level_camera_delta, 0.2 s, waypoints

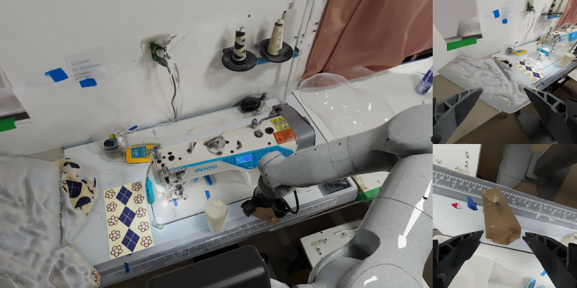R 131 869 410, -8 99 12, -84 -1 -54, 79. L -556 624 96, 16 59 79, 98 2 -21, 79. Camera 892, 0 80 60, 100 0 0

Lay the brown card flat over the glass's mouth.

R501503500500500500501
